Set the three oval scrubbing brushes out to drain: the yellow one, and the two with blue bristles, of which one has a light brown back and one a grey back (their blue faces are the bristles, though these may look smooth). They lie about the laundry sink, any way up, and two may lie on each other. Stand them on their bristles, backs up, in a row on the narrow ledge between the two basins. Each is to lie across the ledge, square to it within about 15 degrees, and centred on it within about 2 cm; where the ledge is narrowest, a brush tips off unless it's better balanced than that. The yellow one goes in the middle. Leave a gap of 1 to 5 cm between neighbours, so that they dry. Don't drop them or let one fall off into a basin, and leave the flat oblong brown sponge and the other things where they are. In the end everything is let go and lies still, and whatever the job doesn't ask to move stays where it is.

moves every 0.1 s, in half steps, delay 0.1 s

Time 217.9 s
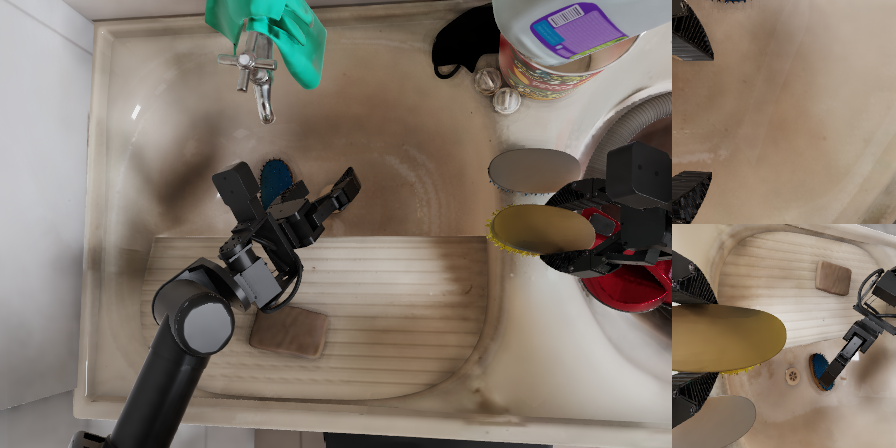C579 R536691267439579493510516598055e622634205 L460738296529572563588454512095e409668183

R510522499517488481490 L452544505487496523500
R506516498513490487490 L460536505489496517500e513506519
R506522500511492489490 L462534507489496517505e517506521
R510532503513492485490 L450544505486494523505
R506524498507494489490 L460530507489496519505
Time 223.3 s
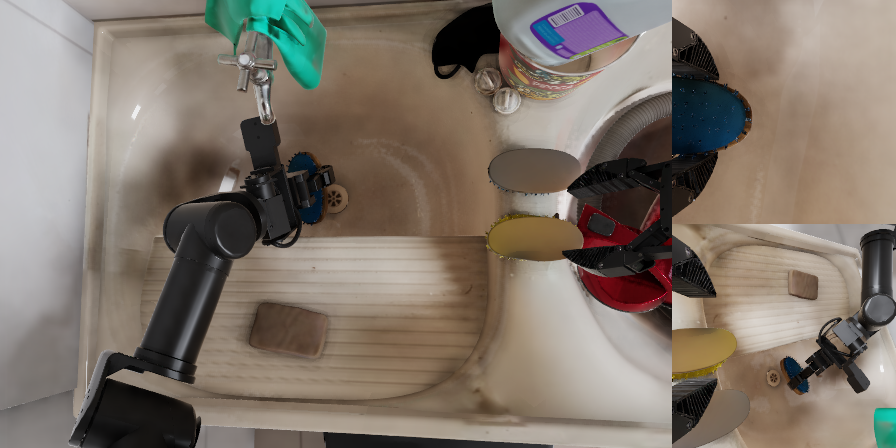C579 R539682269426566492516529594073e623634201 L450764301510592539598484515065e420667209

R496484506493504511505 L550464499513500481490
R496486504493504511505 L554452500515500479490
R496486504491506511500 L556446500517502479490
R498490502494504506500 L532466500511500487490
R498492504494504506500 L534464500509500485490
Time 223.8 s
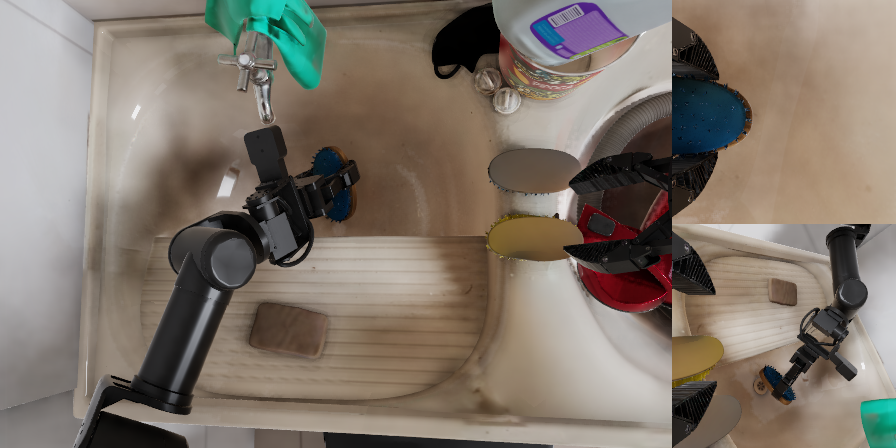C579 R538679270420560491517536592078e623635201 L462754301524584549594467511065e417669200

R496490502493504509500 L546454501513500481490
R498488502491504509500 L556444502517502479490
R498490502494502506500 L538464497509502485490
R498492504494504506505 L534464498509500485490
R498492504493504509505 L544452501515500483490e512510469
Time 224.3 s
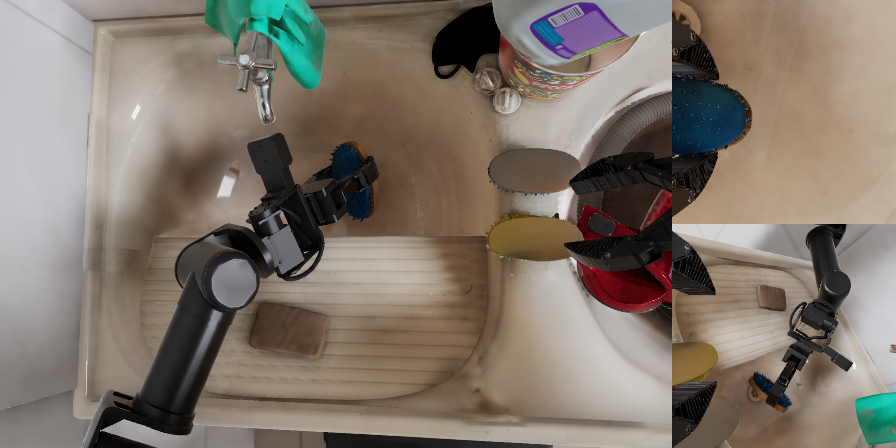C579 R538677270417554490518543588079e622637201 L472744302535575556588453507065e417671194

R498496504491504509500 L556444498517502479490e516512465
R498496502494502506500 L540462499509500485490
R498494502494504506500 L534462500509500485490
R498494502491504509500 L546450501513500481490
R498496502491506509500 L556442496514502477490
